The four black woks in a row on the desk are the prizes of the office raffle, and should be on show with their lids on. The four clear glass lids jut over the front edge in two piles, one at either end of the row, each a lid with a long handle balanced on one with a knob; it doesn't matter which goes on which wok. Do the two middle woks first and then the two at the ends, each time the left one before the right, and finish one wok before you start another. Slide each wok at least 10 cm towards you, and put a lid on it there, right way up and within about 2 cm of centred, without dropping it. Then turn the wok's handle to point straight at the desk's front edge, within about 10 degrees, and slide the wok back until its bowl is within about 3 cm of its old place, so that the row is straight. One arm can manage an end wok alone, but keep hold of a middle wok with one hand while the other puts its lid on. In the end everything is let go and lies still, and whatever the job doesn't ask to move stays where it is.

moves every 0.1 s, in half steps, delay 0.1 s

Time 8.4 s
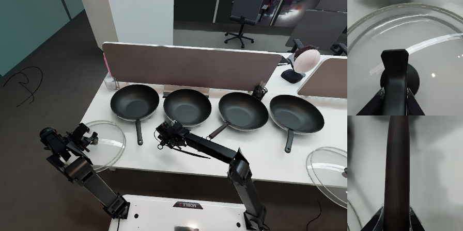C551 R491693368478583550575548454028 L387693370529577556579514440025

R469490420497488505490 L498462506
R467490426498492506490 L500442507
R468488429498494506490 L504420512510502499490
R469490430498496506490 L508402517514502497490
R475490429498494506490 L512394518514502497490
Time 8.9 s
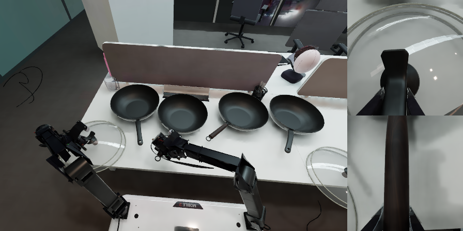C551 R487693352475584548578547458028 L385687368527580553580512441025

R480488428498494506490 L516394515514502497490
R484490432499494504490 L532404516515502495490
R485490438498494506490 L549410520512502496490
R489490462499496504490 L568428528512504496490
R491490485 L580444531515502495490
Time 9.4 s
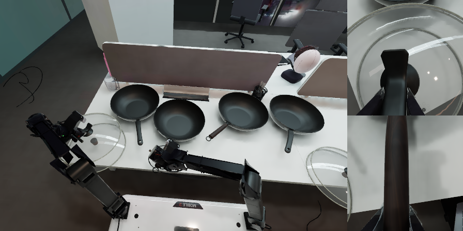C551 R485693339473584547579547461028 L389670370527580553580512442025

R499488504502502504490 L582462532514502497490
R505488515506504502490 L579472532514500497490
R505488515506504502490 L574474536514500500490
R503488514506504502490 L574472536514500500490
R501488513506504502490 L573470538516500501490
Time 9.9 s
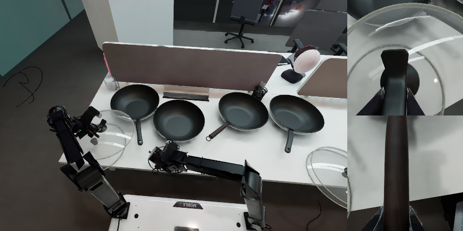C551 R484693338473584547579547461028 L408668373527581552580511442025

R502488511506504502490 L573470538517500499490
R502488511506504502490 L573470538517500499490
R501488513506504502490 L572470540516500501490
R502488511506504502490 L572470540516500501490
R501488510506502502490 L571468541517500499490
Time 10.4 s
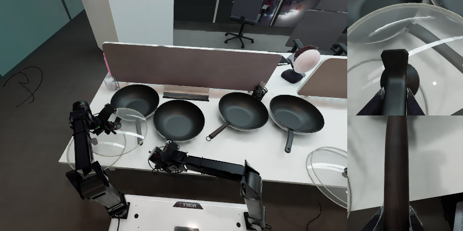C551 R484693338473584547579547461028 L426669378527581552581510442025

R501490510506502502490 L568468542519498500490
R501490510506502502490 L570466543519498500490
R501490510506502502490 L571464544519498500490
R502492508 L571462544519498500490
R500492507 L570462546521498501490
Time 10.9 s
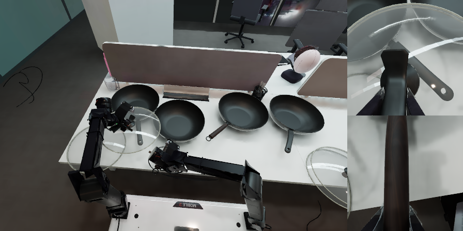C551 R485693338473584547579547462028 L443669382526582550581510442025

R500492507 L570462546522498500490
R498494506 L568462549522498500490
R499496504 L570460553522496500490
R498496503 L572458554522496500490
R499496502 L571454556523496498490
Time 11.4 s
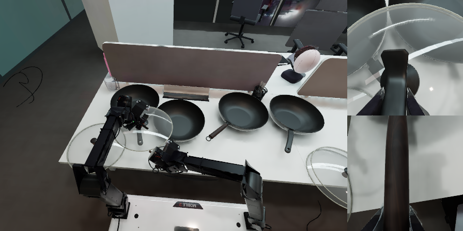C551 R485693339473583549579548462028 L461670385525584549580510441025

L571456556524496496490
L572456554524494496490
L572456554524494496490
L575456554524494496490
L574456555525494498490
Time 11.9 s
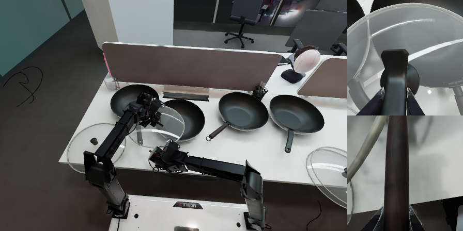C551 R485692339473583550579549462028 L478671390524584548580511441025

L574456555524494496490
L574456555525494495490
L573458552525492495490
L573458550524492496490
L570458550523492494490
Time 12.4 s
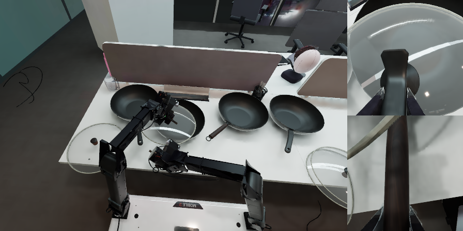C551 R485692339473583550579549462028 L495673395522584549580513442025

L562456548523492494490
L548456543522492495490
L538456541522492495490
L530454539522492495490
L519452536522492495490
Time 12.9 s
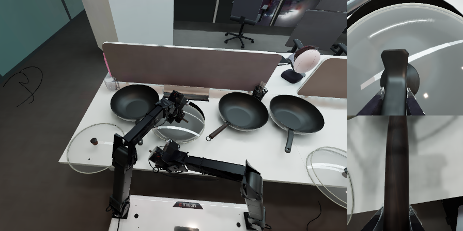C551 R485692339473583550579549462028 L508675398523584549580513442025

L516450534522494495490
L516450534522494495490
L519450534524494496490
L521450533523494494490
L520450532523494494490
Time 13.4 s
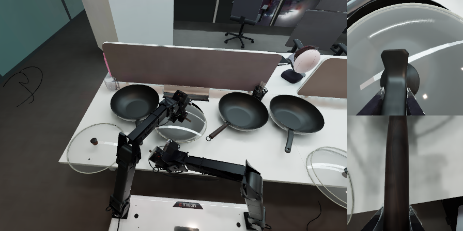C551 R485692339473583550579549462028 L511676400522584549580513442025

L521452533523494494490
L520452532523494494490
L511452531522494495490
L505450529522494495490
L504452531522494495490
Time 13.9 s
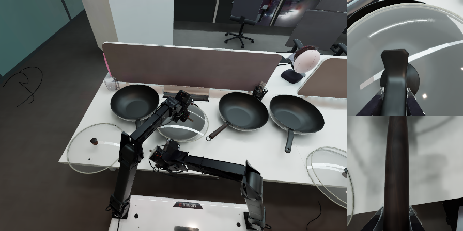C551 R485692340473582550579549462028 L514676400522584550580513442025

L504452531522494495490
L504452531522494495490
L504456527520494494490
L506466520515496495490
L503478509508498495490
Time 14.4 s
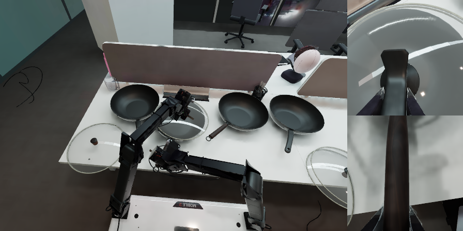C551 R485692340473582550579549462028 L514672403521580556582517445025

L502486504
L500494500
L500494500
L500494500
hold
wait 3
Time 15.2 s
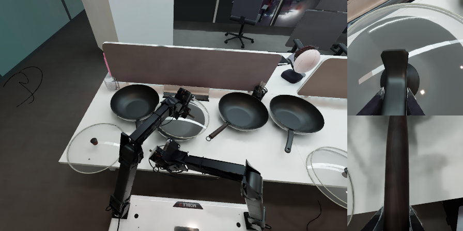C551 R485692340473582550579549462028 L515670404522579558582517446025

hold
L487524513501500496490
L474548526499500490490
L470560531498502489490
L476560525
L492554512
L508532503502504497532
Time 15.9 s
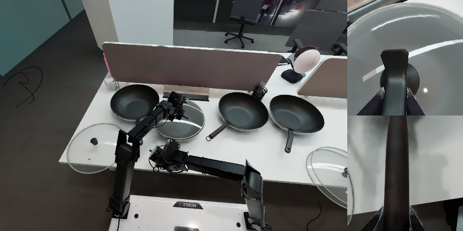C551 R485692340473583550579549462028 L508680409524578558585512448025

L510522492498506499532
L504530486492506502525
L495566475479504510506
L492580471473504511500
L492580471475504512500
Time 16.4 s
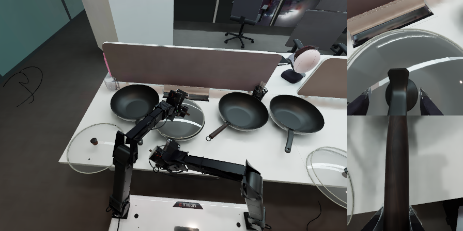C551 R485692340473583550579549462028 L511673413529568567586513450055

L493568474478504512500
L487516468486504507500
L485468461493502503500
L487456468
R499498504 L480450472497500501507
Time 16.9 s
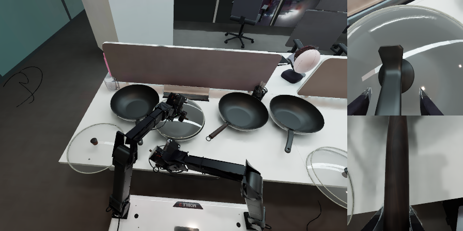C551 R485692340473583550579549462028 L509677407527575560584511447055

R497496508 L467450474493498503507
R498494511 L461446472493498500500
R495490523499502497490 L451446480493496500500
R494488534501504496490 L444456483490496501500
R495486540504506493490 L434468483487496501500
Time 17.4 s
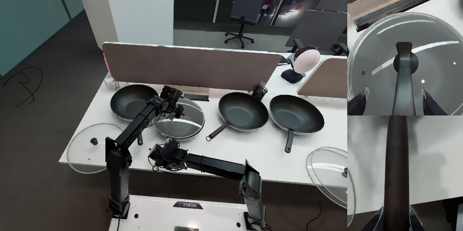C551 R484690340473584548578548460028 L501663402527577558585509448061

R501486546505508492490 L430472483487496498500
R507484555509510489490 L429484480487496498500
R516486560510514488490 L429492477486496496500
R521488566513516487490 L430506476486496496500
R527490568514518485490 L433518475486496496500
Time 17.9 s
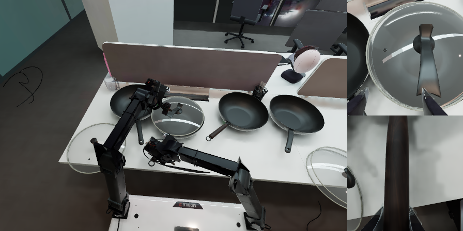C551 R480688345475586545577545455028 L484658400526581553588503452061

R534492572515518484490 L455518481489498498500
R538496573515518484490 L475512486494500498500
R546496573515516484490 L492506490
R551498572515514484490 L496504495
R553498568514512485490 L498502496
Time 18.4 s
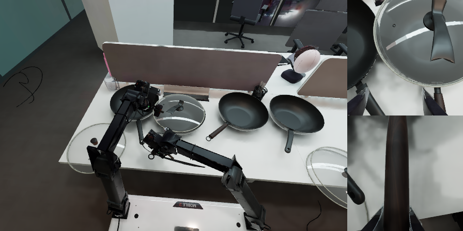C551 R481687353479586546575544451028 L476660397526583549589499454061

R553498568513512487490 L498502496
R557498563512508489490
R558500557511506490490
R560498547510500492490
R561496538509496494490
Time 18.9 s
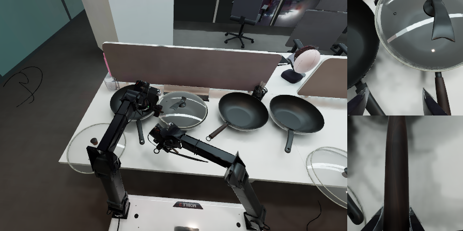C551 R487688361480586547576544453028 L475661397527583549589499454061

R561496528509492494490
R557498523508492495490
R553498521507490497490
R551498521507488497490
R549498520507488497490
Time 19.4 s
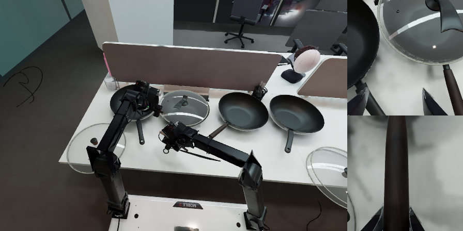C551 R498688361475586544581544461028 L475661396527583549589499454061

R547498519507488500490
R545498519507488500490
R543496518507486500490
R540496519506486502490
R538498518506484502490
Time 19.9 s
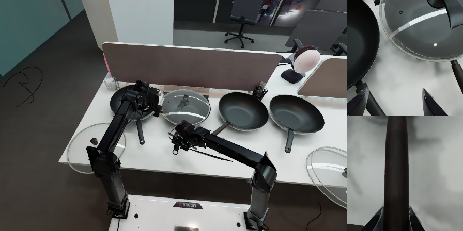C551 R508688360469587539585544471028 L475661396527583549589499454061

R536498518508484503490
R536498518508484503490
R533498519507484504490
R528498519507486504490
R516496520507490504490
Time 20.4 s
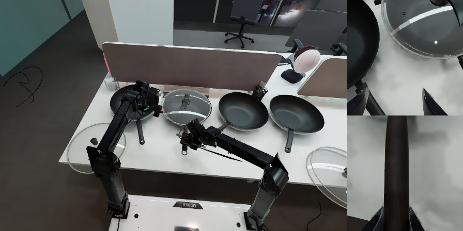C551 R517690360464587534588544481028 L475661396527583549589499454061

R507500519507492504490
R508502517508492505490
R500504514507494507530
R491504513507494507530
R485506509507496507523
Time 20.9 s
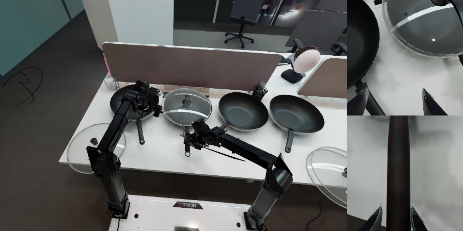C551 R520690363460584536587547486042 L475661396527583549589499454061

R495528490
R496538481492494497500
R493534481492494497500
R495530482492494497500
R498528482492494497500
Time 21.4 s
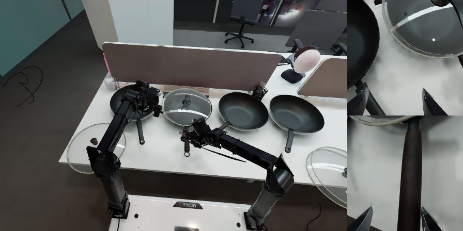C551 R518689365457580541585551489055 L475661396527583549589499454061

R498528482491494496500
R498526482491494496500
R499526483489494498500
R499526483489496498500
R499524483489496498500
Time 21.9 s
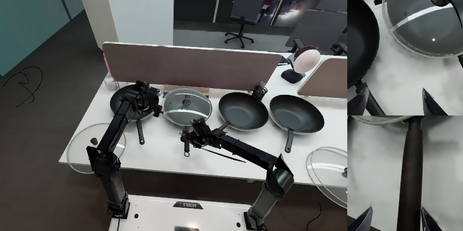C551 R518689364456580540585551490055 L475661396527583549589499454061

R502518489493498496500
R505512496
R504506501
R504504501
hold
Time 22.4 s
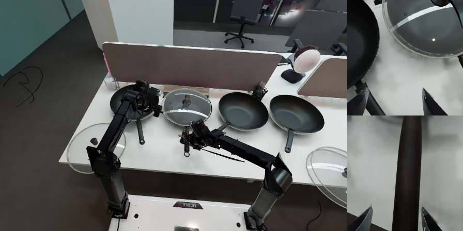C551 R517692362456582536586550490055 L475661396527583549589499454061

hold
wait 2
R506482494 L518504498500502500500
R514464490 L538508493499504497500
R530448484502504501506 L560514492499506497500
R543442482504506501506 L569518493501506496500
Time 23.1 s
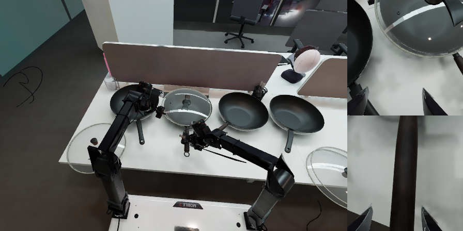C551 R519689360457583536586549490057 L480662395529583547587498451061

R547450483502508497500 L568518494502506497500
R560476484502512494500 L566522498499504497500
R574494486504518493500 L568520499499504497500
R575500487504520493500 L569520497501504496500
R575498491506520494500 L569516497502504497500
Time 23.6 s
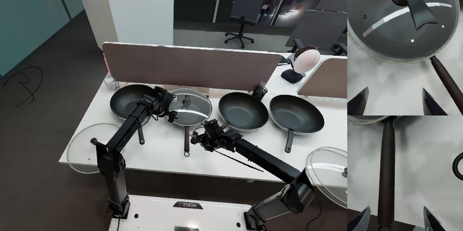C551 R533682356463583542587547484061 L497666392535583544583495444061

R576498493506520494500 L570518495502504497500
R575498491507520493500 L570520495502504497500
R575498491507520493500 L569516497502506497500
R576500490507520493500 L570516498502506497500
R573500490504520493500 L569516497501504496500
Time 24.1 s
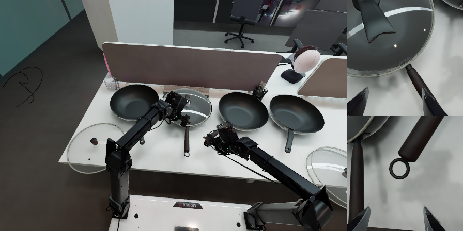C551 R551682353475583550586543473061 L514671389540582541579493439061

R576500490504520493500 L572516496501504496500
R579500489505520492500 L572516496503504495500
R576500490505520492500 L570516495503504495500
R574500489504518491500 L572516496501506496500
R577500488504518491500 L572516496501506496500
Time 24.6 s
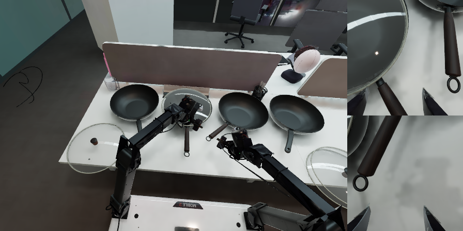C551 R568682351488582556583540461061 L531675386545581538574490433061

R575502487503518492500 L571518494501506496500
R575502487503520492500 L572516492501506496500
R577502488502520489500 L575514494502506494500
R575500487502518489500 L572516492502504494500
R575500487501518491500 L572516492501504496500
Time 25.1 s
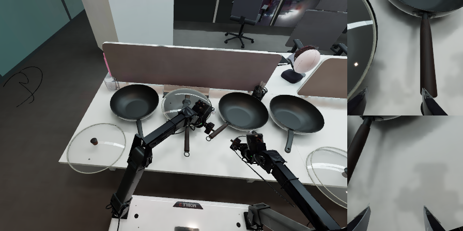C551 R587682348502581559578536448061 L548679383550579535569488429061

R575500487501518491500 L571516494501506496500
R573502488501516491500 L565518492502506497500
R573502488501516491500 L542514494
R573500488501516491500 L524508496
R570496491503516492500 L512504503
